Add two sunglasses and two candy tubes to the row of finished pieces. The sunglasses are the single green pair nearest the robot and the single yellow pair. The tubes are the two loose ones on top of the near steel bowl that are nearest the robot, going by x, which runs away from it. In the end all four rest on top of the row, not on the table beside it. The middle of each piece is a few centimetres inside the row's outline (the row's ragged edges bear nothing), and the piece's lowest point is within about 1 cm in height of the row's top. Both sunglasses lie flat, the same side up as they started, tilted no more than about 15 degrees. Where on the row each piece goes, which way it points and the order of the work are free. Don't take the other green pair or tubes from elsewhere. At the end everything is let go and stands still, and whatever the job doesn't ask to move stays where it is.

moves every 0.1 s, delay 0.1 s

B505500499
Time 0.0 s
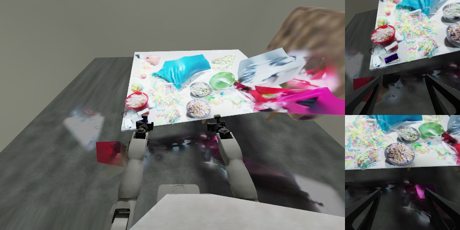C553 R591681363507561579599486502089e584651211 L444678363491559580599516500089e454651212 E500553

B510500500
B515500500
B518501500
B519501500
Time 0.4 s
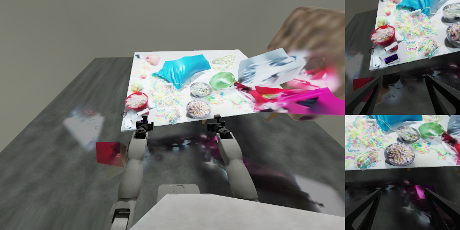C553 R591677367507561579599486502089e584648215 L443675368491559580599516500089e453648215 E500553

B520501500
B520501500
B520501500
B520502500
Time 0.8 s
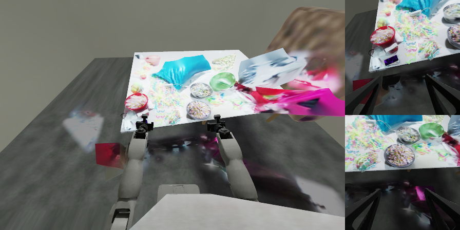C553 R586683367507561579599486502089e578653215 L438680368491559580599516500089e448653216 E500553

B519502500
B519502500
B519502500
B519502500
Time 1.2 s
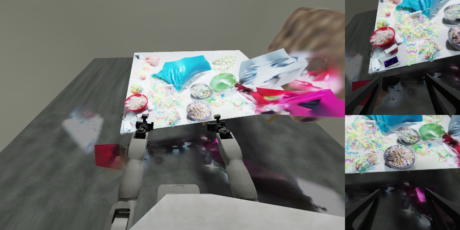C553 R587683360507561579599486502089e579654209 L439681361491559580599516500089e449654209 E500553

B519502500
B520502500
B520502500
B520502500
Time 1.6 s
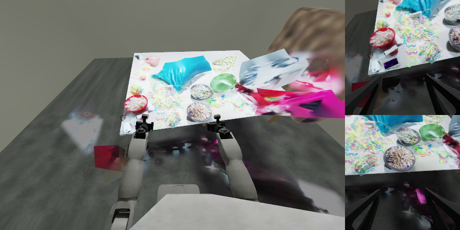C554 R588684363508561579599486501089e579655211 L441682365492559580599516499089e449655213 E500553

B520502500
B519502500
B519502500
B519502500
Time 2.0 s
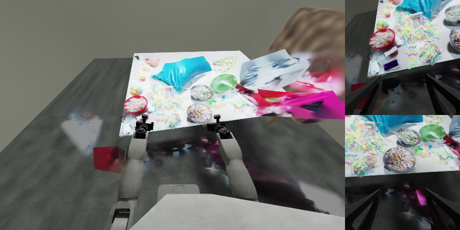C553 R587683364507561579599486502089e580653212 L440680365491559580599516500089e450653213 E500553

B519502500
B520502500
B520502500
B520502500
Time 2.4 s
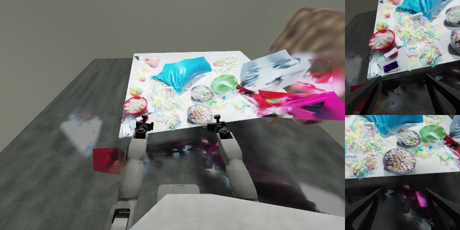C553 R589679364507561579599486502089e582649213 L442676366491559580599516500089e452649213 E500553

B520502500
B519502500
B519502500
B519502500
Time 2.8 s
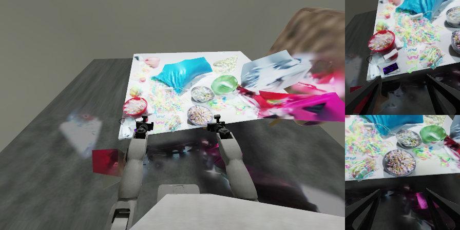C553 R590681366506561579599486503089e585652214 L443679365490559580599516501089e454652213 E500553

B519502500
B519502500
B520502500
B520502500
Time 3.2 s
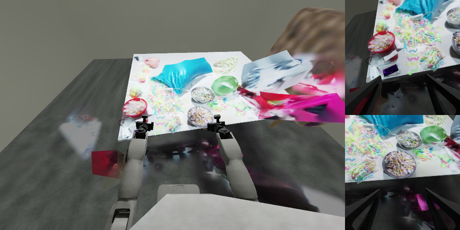C553 R589682366507561579599486502089e581653214 L441680367491559580599516499089e451653215 E500553

B520502500
B519502500
B519502500
B519502500
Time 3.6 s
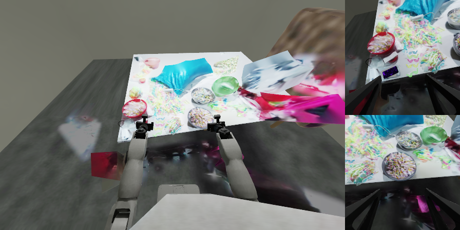C553 R587679368508561579599486501089e578650217 L440677371491559580599516499089e448650218 E500553

B519502500
B520502500
B520502500
B520502500
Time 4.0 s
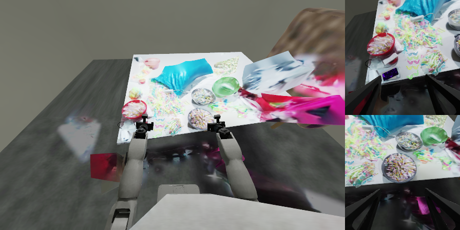C553 R594682365507561579599486503089e587653214 L446680366490559580599516500089e457653214 E500553

B520502500
B519502499
B519502500
B519503500
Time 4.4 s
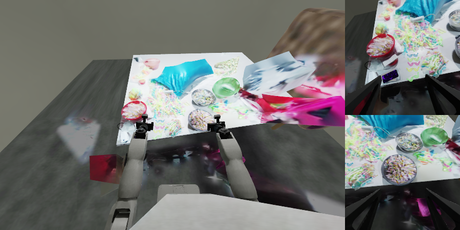C554 R589683362507561579599486502089e581653211 L442680363491559580599516500089e451653211 E500553

B519503500
B520502500
B520502500
B520502500
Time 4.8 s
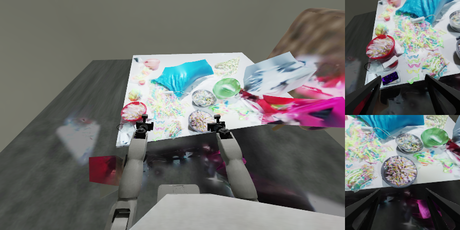C553 R583681365507561579599486503089e576651213 L435678365490559580599516500089e446651213 E500553

B519502500
B519502500
B519502500
B519502500
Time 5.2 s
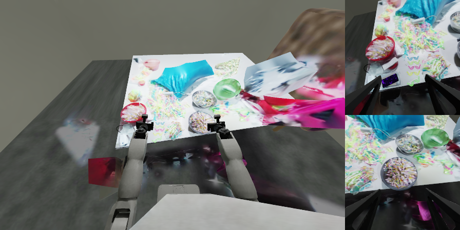C553 R588679368506561579599486503089e582649217 L441676368490559580599516500089e452649216 E500553

B520502500
B520502500
B520502500
B520502500
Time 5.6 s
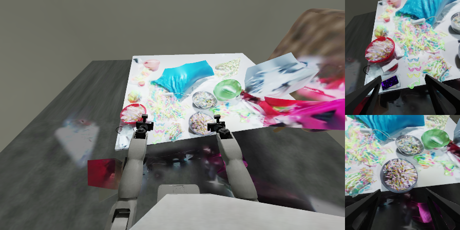C553 R588686359508561579599486501089e579657208 L441684362491559580599516499089e449657209 E500553

B519502500
B519502500
B519502500
B519502500
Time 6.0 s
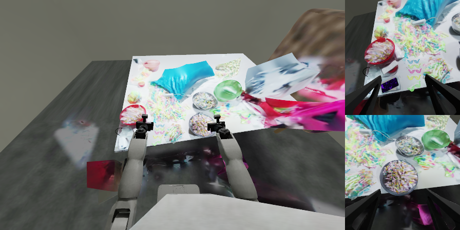C554 R587682364507561579599486502089e580652212 L440680364490559580599516500089e450653212 E500553

B519502500
B520502500
B520502500
B520502500
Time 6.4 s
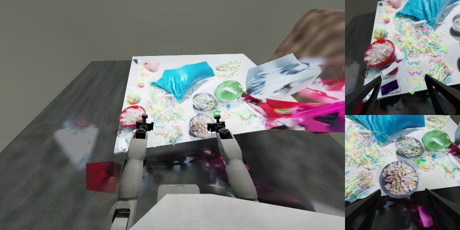C553 R590682363507561579599486502089e582652212 L443679364491559580599516500089e452652212 E500553

B520502500
B519502500
B519502500
B519502500
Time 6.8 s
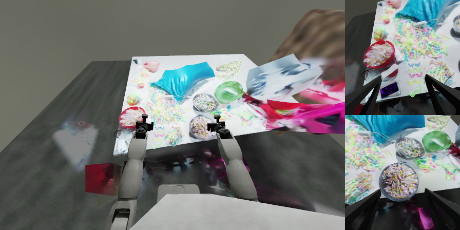C553 R588679363507561579599486502089e581649211 L441676364491559580599516499089e450649212 E500553

B519502500
B520503500
B520503500
B520502500
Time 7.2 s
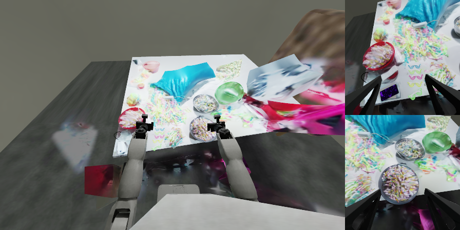C553 R593685366507561579599486502089e586656214 L445683367490559580599516500089e456656214 E500553

B519502500
B519502500
B519502500
B519502500
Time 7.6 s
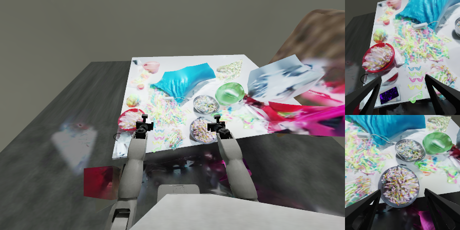C553 R588681365507561579599486502089e581651213 L441678366491559580599516500089e450651214 E500553

B520502500
B520502500
B520502500
B519502500
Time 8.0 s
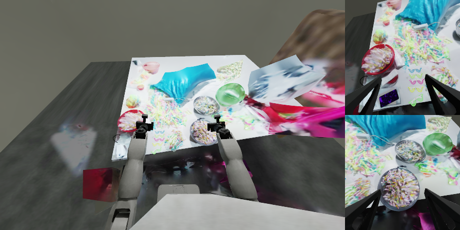C553 R589682363507561579599486503089e582653212 L442680364490559580599516500089e452653211 E500553

B519502500
B519502500
B519502500
B520502500
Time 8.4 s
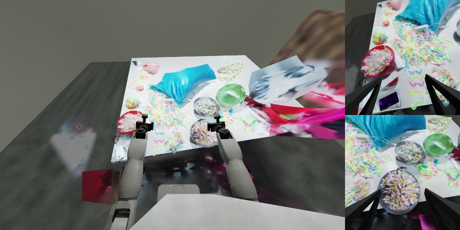C553 R587681366507561579599486502089e580651214 L440679367491559580599516499089e450652215 E500553

B520502500
B520502500
B519502500
B519502500
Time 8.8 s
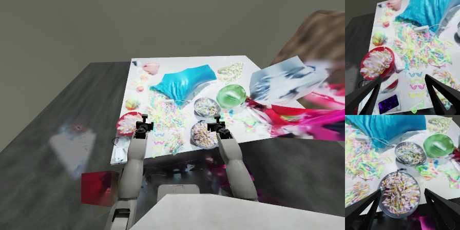C553 R589682367507561579599486502089e582653216 L442680368491559580599516500089e452653216 E500553

B519502500
B519502500
B520502500
B520502500
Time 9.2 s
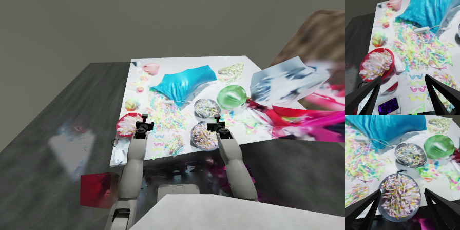C553 R586681363507561579599486502089e579651212 L439678364490559580599516500089e449651212 E500553

B520502500
B520502500
B519503500
B519503500
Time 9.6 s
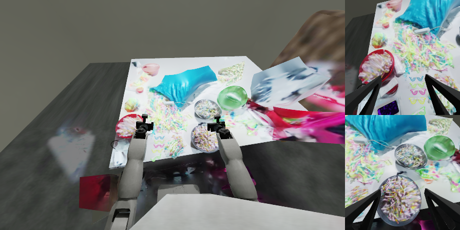C553 R584677364507561579599486502089e577648213 L437675366491559580599516499089e447648213 E500553

B519502500
B519502500
B520502500
B520502500
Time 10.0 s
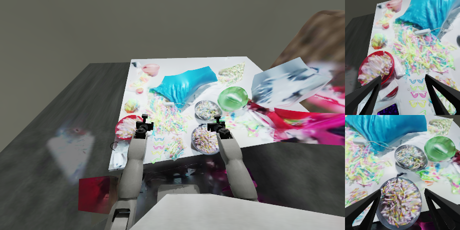C553 R589681364507561579599486502089e582652212 L442679364491559580599516500089e451652212 E500553

B520502500
B519502500
B519502500
B519502500
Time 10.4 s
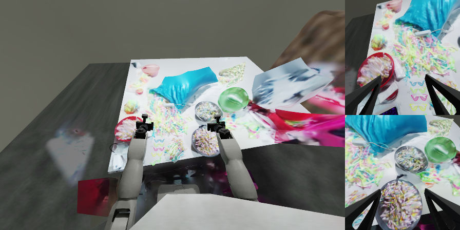C553 R586681365507561579599486502089e579651213 L439679366491559580599516499089e448652214 E500553

B519502500
B520502500
B520502500
B520502500
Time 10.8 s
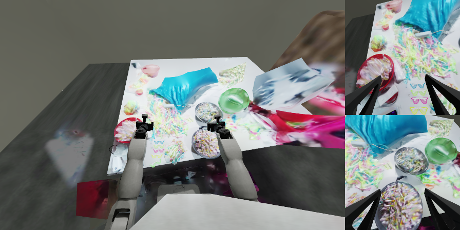C553 R590684364507561579599486502089e583654213 L443681365491559580599516500089e453654213 E500553

B519502500
B519502500
B519502500
B519502500
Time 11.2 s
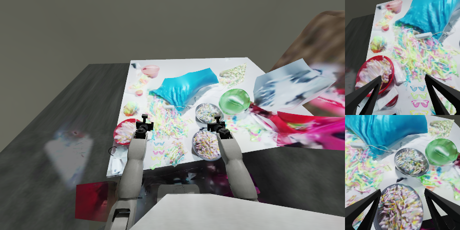C553 R587680363508561579599486501089e578650211 L440678366492559580599516498089e448651214 E500553

B520502500
B520502500
B520502500
B520502500
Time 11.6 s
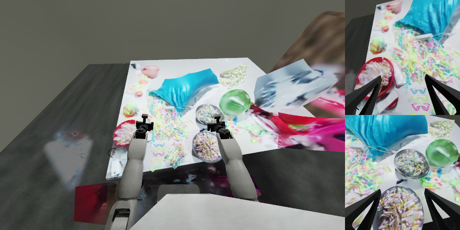C554 R588683363506561579599486504089e582653211 L441680362490559580599516501089e452653210 E500553

B519502500
B519502500
B519502500
B519502500
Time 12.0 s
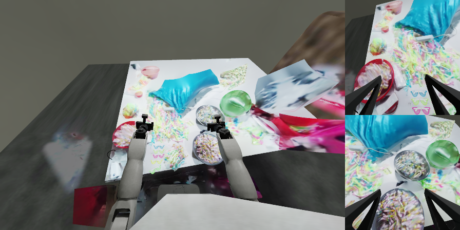C553 R587680366507561579599486502089e580651214 L440678367490559580599516500089e450651215 E500553

B519502500
B520503500
B520503500
B520502500
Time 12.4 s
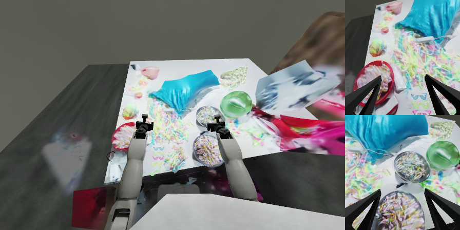C553 R587680364507561579599486502089e580651213 L440678366491559580599516500089e450651213 E500553

B520502500
B519502500
B519502500
B519502500
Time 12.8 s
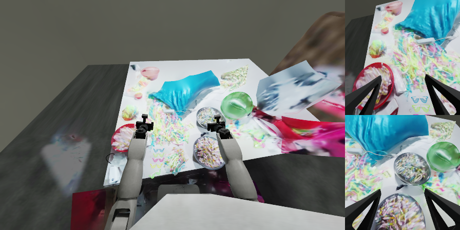C553 R588682364507561579599486502089e581652212 L441680365491559580599516499089e450653213 E500553

B519502500
B519502500
B519502500
B515502500
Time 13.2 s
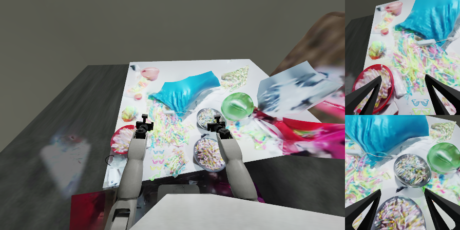C553 R586683366507561579599486502089e578653214 L439681367491559580599516499089e448654215 E500553

B510502500
B505502500
hold
hold
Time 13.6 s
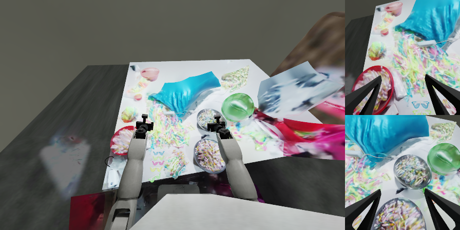C553 R581683363507561579599486502089e574654212 L434681365491559580599516499089e443654213 E500553

hold
R497506493497496498460 L502511489497503501474
R493513485493491496460 L503522479494506502474
R495514484493492496462 L502524477494506503487
